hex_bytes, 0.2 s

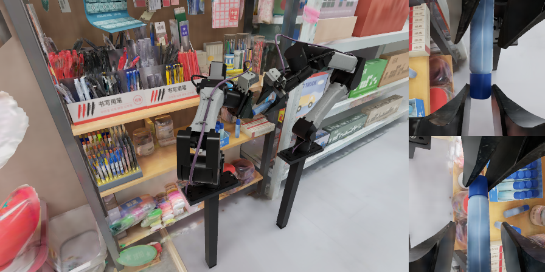R 213 343 756, -77 62 -11, -47 -45 76, 47. L 162 361 741, 84 38 40, 40 6 -91, 21. Camera 604, -1 53 85, 100 1 0

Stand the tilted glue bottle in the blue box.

7EA82776F7BF79982B7237697917C589F7028BAE59
